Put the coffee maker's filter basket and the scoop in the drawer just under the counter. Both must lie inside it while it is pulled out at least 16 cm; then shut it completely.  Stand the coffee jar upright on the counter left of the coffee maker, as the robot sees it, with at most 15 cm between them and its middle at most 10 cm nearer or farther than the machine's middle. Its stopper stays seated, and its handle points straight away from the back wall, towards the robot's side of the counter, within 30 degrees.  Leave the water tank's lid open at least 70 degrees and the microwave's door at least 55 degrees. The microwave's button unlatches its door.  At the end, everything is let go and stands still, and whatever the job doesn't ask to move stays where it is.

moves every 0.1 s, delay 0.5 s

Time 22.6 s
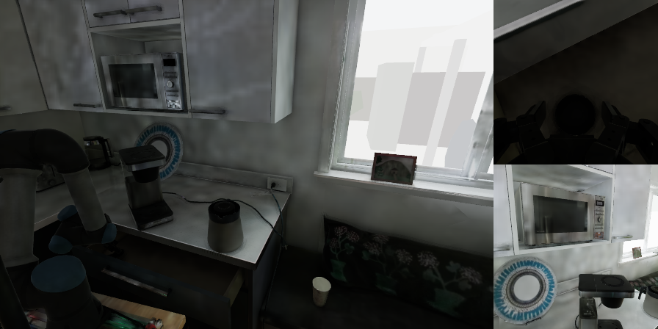C521 R339696493540586531561500421068

R518393498526497491509
R525388500535497487509
R530387503542496485514
R533388504546496484514
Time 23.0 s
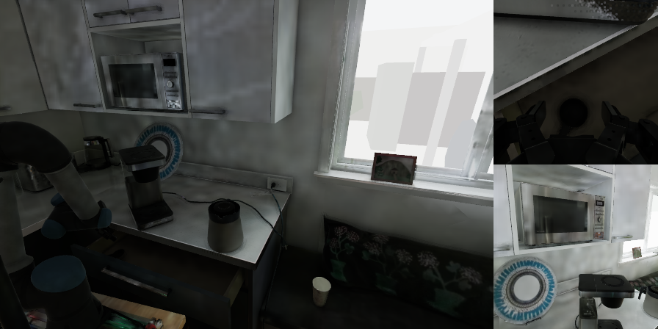C521 R339676491540586531561500421068

R535397513547495486510
R537405520547495488508
R537426532544495492500
R536444541541494494500
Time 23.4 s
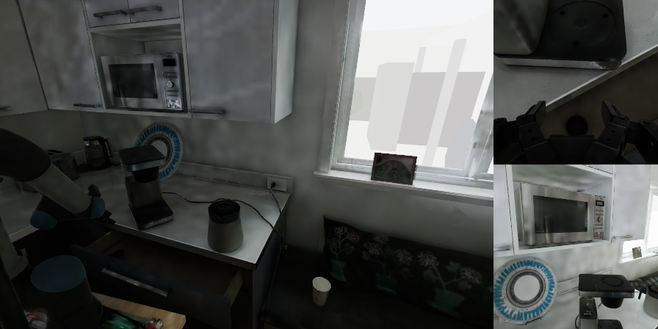C521 R343650491546573550563512424075

R527464534530495496500
R519479524519496498500
R511489514511498498500
R505495507505499499500
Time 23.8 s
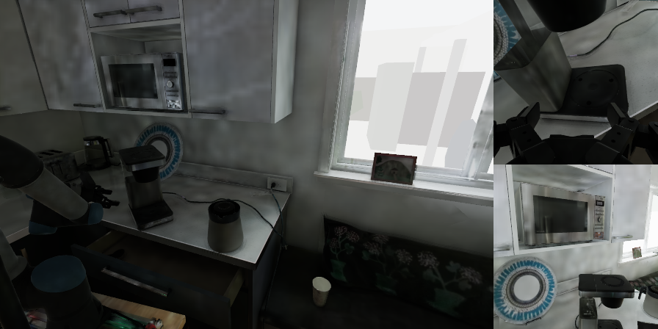C521 R351626496550543575569533436084

R502498504
R501500502
hold
hold
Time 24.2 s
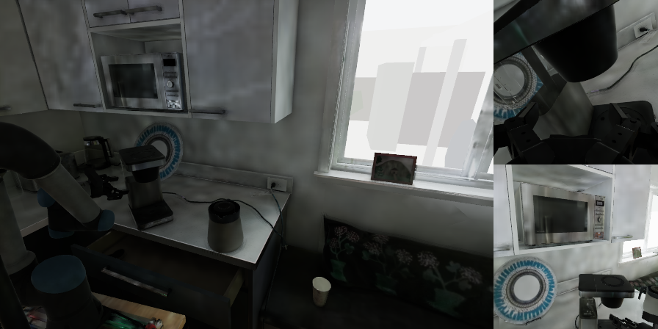C521 R358618503548523585572545448084

hold
hold
hold
R507502510504502504500
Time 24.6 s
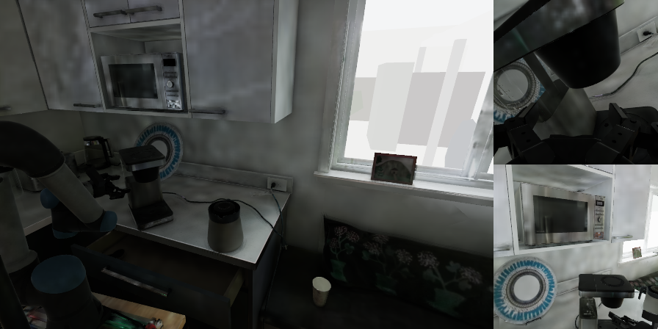C521 R358617504547520586573546449084

R515504521508505507500
R522506532511507510500
R527507539514509512500
R528507540513508511500
R527507538511507510500
R524506532508505507500
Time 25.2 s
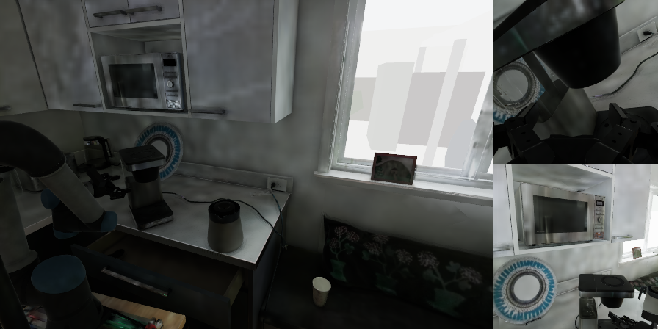C521 R359618505548520586572547449084

R521505527505503504500
R517503515503502502500
R514502505
R512501497
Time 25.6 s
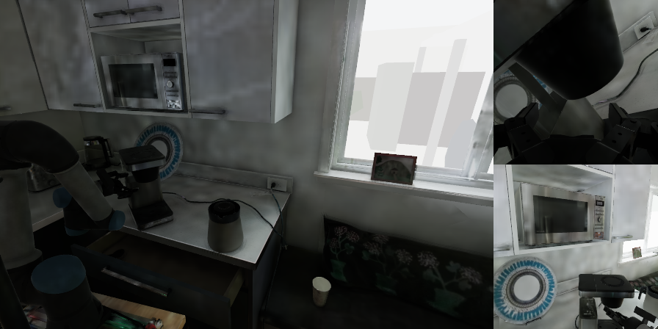C521 R365619514552516584563559450084

R510501491
R509501488
R509500486
R509499486
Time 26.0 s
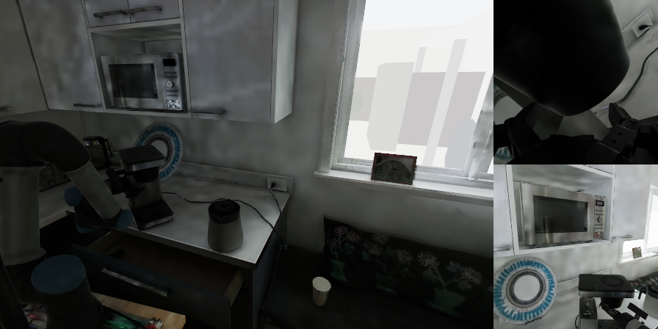C521 R370620520553514583560563451084

R509499486
R509499485
R509499485
R509498485
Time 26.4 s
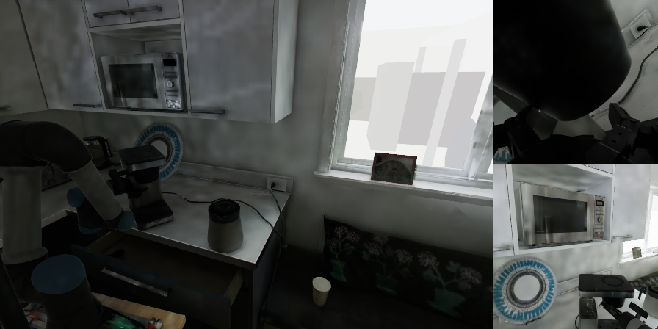C521 R373621518554514583560563451084

R509498485
R507498488
R504498491
R494498489499500501500
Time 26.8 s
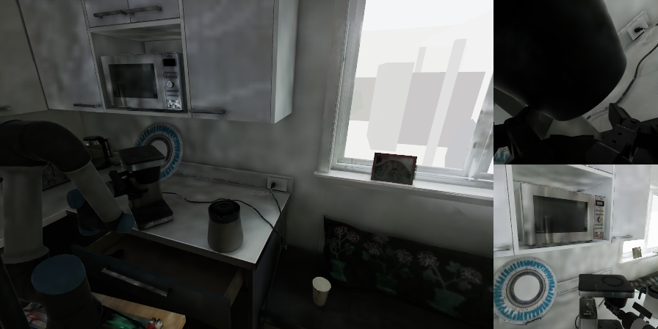C521 R375621515554514583560563451084

R485498485497500502500
R472500472490500507500
R462502461483500511500
R465499451478499514494
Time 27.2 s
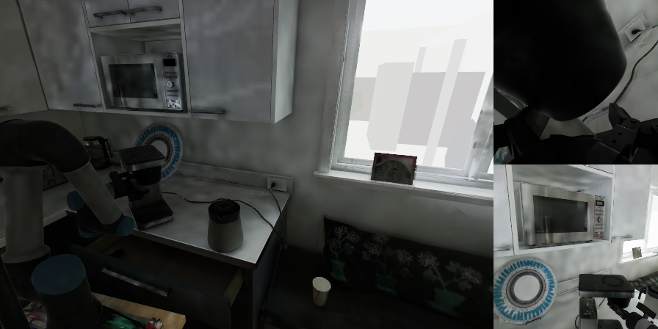C521 R377621512554514583560563451084

R471496445474498515494
R486489441473496514484
R499484440473495513484
R510479439473494513477
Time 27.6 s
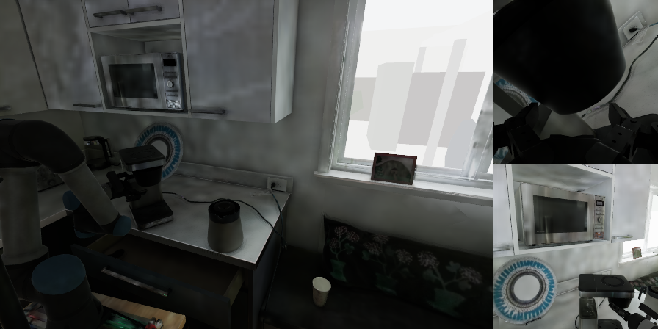C521 R373620508553520582558563448084

R517476439473493513479
R523471442473491515475
R527467446473489517478
R535459460474485523475
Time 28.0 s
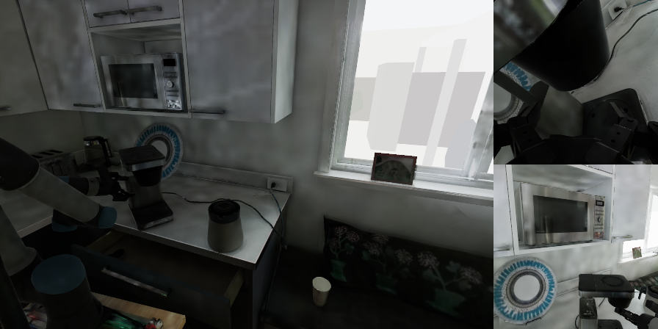C521 R367618497548543577552557436079

R541452472476482529478
R546447492479480535479
R550442509483479539482
R553440524487479541484
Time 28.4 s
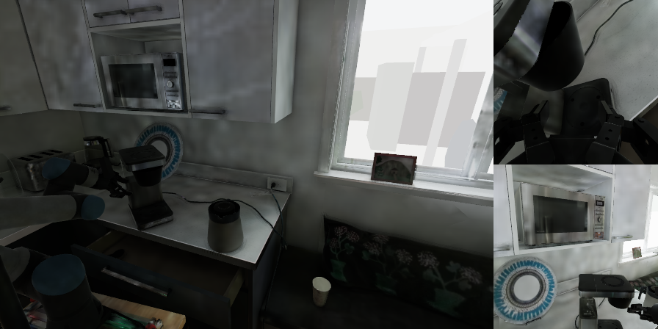C521 R372613484538563567550547427057

R555441533490480542486
R542462535493484534490
R529483533495488525492
R517495525497493516500
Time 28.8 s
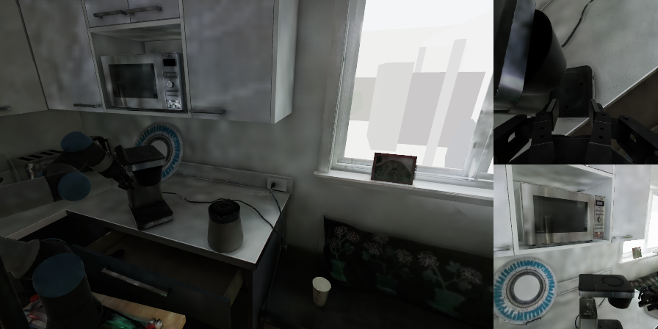C521 R381604479514582555551542425035

R508502516498496509500
R504502509499498505500
R501501505
R500501502
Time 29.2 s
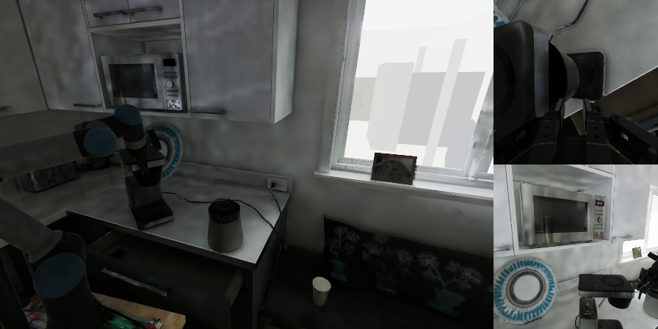C521 R392592487479585548548552429022

hold
hold
hold
hold
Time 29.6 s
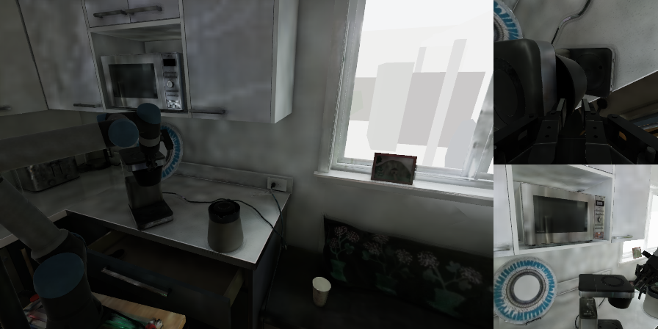C521 R395593490471584546546554430020

hold
R499504503
R498509506
R497513508500499499500
R496516509
R496517509
R495518509
R495517508499500500500
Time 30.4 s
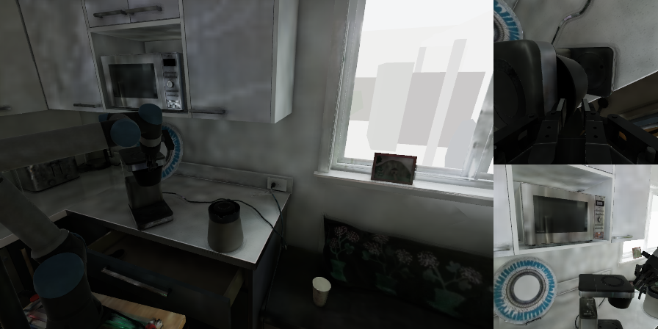C521 R395593491470584546546555430020

R496516507498500499500
R497513504494500497488
R499509502491500494488
R500507500488500492480
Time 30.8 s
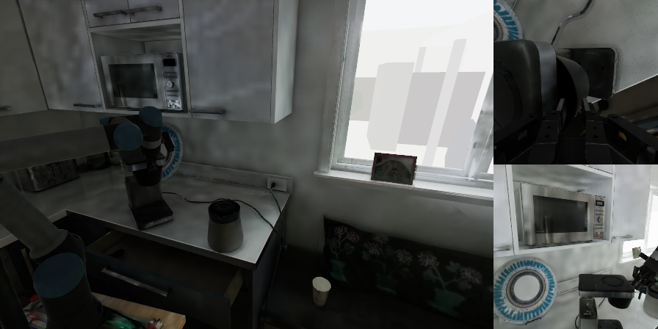C521 R394596493470584545547554430020

R502504499486500491480
R502502499489501492489
R502501499492501495491
R502501499495501497493
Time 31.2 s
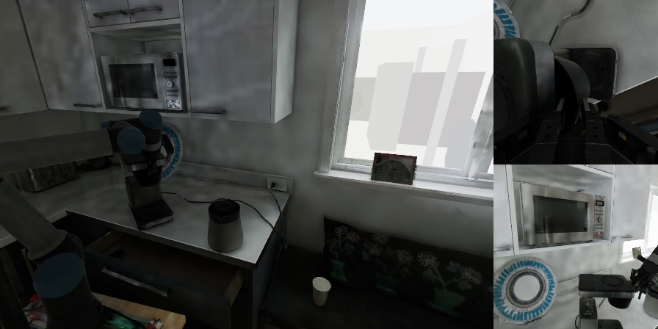C521 R392599495471586543548552429020

R502501499498500498493
R502501499499500499493
R501501499
hold
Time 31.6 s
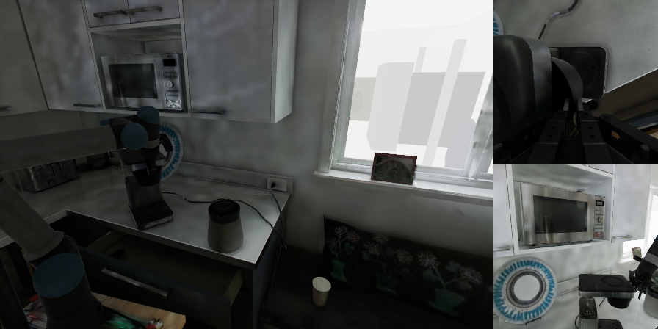C521 R392600495476591535551542425007

hold
R504501495494500496493
R507501491489500493494
R513504482487500491494
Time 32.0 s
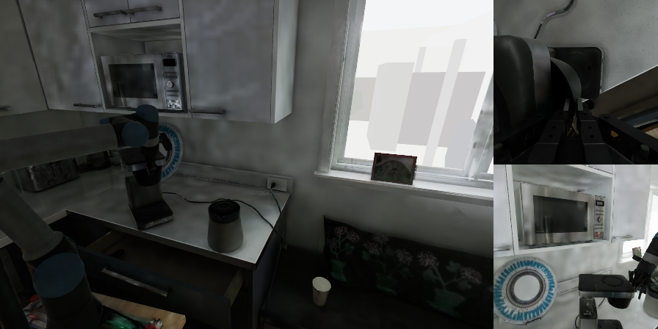C521 R393600495478592533551539424007

R517506475487500491494
R523509467489500493494
R527512461492500494494
R529518456492502495495
R529523452491504495495
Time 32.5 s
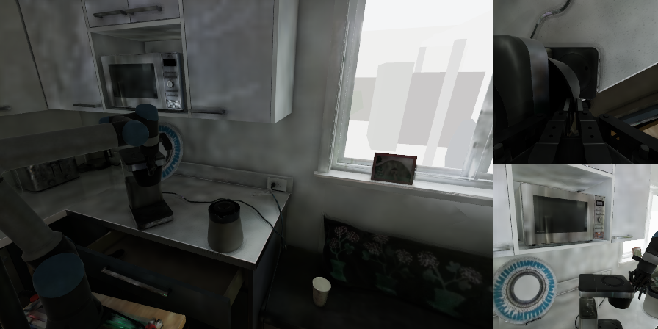C521 R394600493481594528553533422006

R525536447486512496495
R522547442481520496495
R517555439477527496495
R514561438474532497495
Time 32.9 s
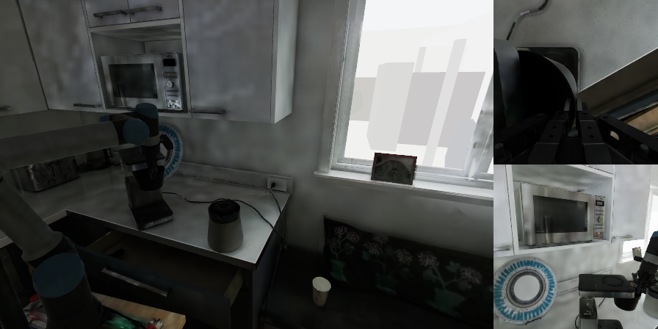C521 R399603485487597519554523419005

R511563438473535497495
R510564438472536497495
R509565438472537496495
R509565439471537496495
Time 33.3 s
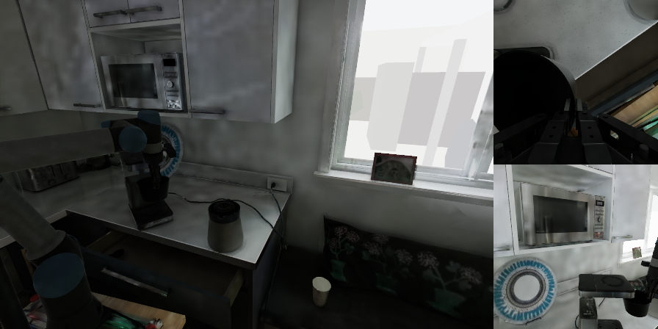C521 R405612473492599508546510412005

R509565439471537496495
R508565439471537497495
R508563441472536497495
R507562442473535497495
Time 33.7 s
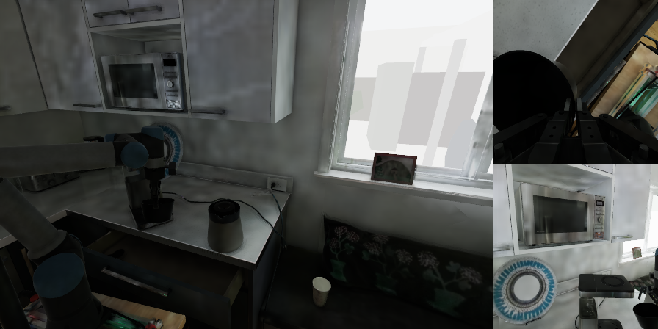C521 R408627458493599487518488402005

R505546457480526498495
R502531470487518498495
R501518483493510499495
R500510491496505499495
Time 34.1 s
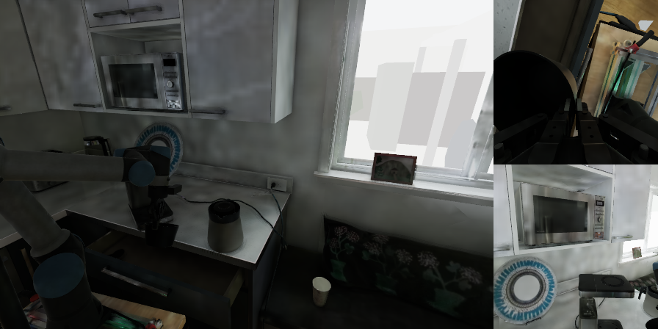C521 R410642444489593466488465407005

R500505495498503500495
R499503498
R499502499
hold
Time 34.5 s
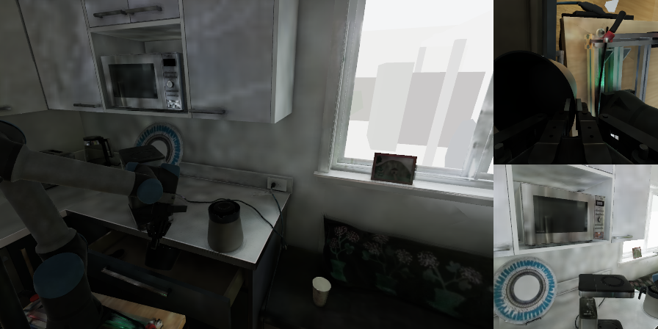C521 R411652434482587454469451418005

hold
hold
hold
hold
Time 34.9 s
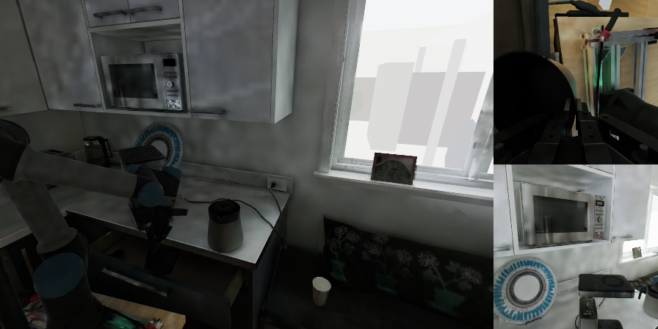C521 R411654433481586453467450420005

R503508509
R507517517499499501495
R511526525
R513531531498500501495
R514533532
R514533532498500500495
R513531530
R512529528
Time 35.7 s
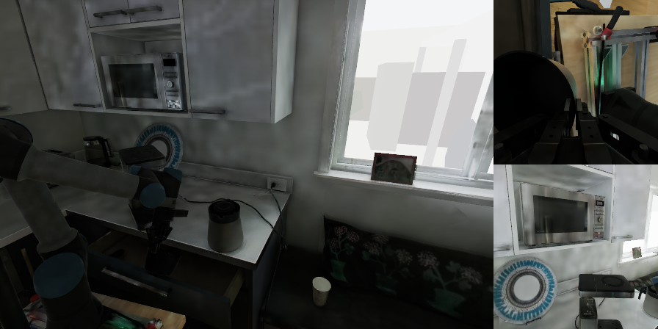C521 R411656434480586453467449420005

R511528524503500498495
R510528521506500497495
R508529517513500494495
R506530513518500492495
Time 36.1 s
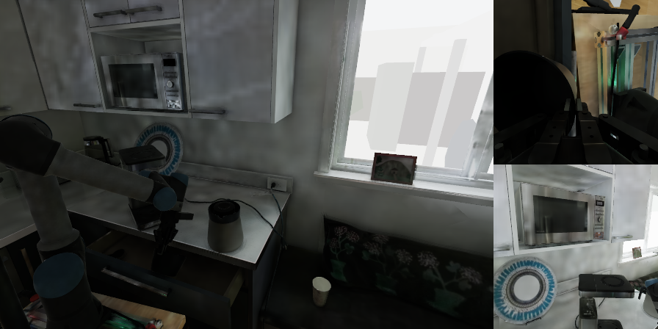C521 R415664442479585451468447421005

R504531509523500490495
R503530506527500489495
R502528504528500488495
R502527503529500488495
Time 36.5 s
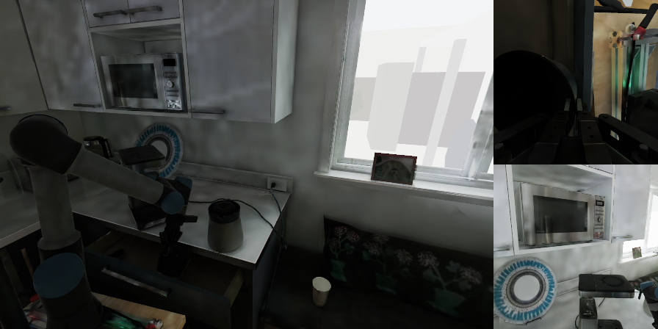C521 R417670447480586453467449420005

R502525503528499488495
R502524502527499488495
R502522502525500489495
R502521502524500489495
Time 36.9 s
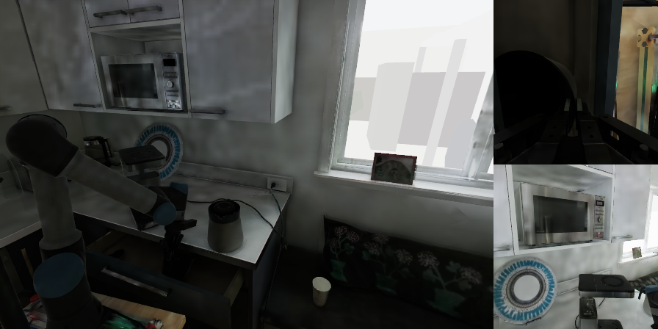C521 R418679450488595471464469412005

R502520502523500489495
R501520502523500490495
R501515501517500492514
R501510501512500495513
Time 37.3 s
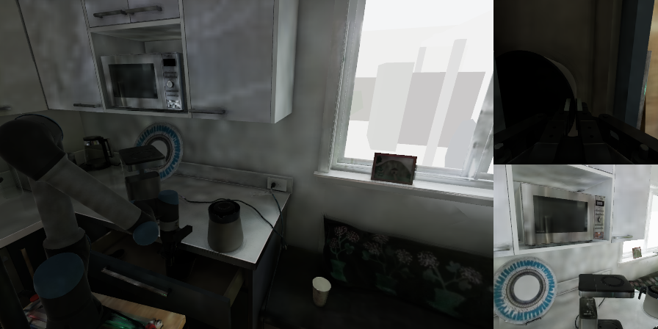C521 R418686450497600494462493408005

R501505500507500497513
R501502500503500498513
R500501500501500499506
hold
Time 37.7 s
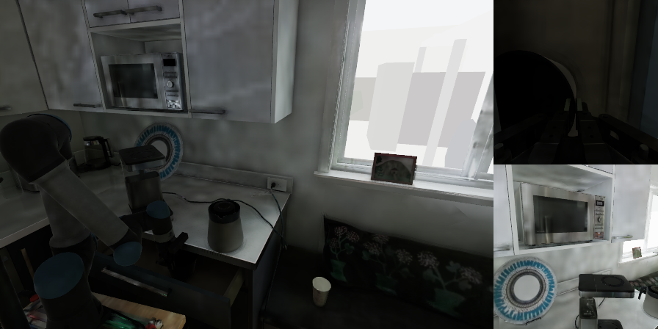C521 R418691451505599513462514409005

hold
hold
hold
hold
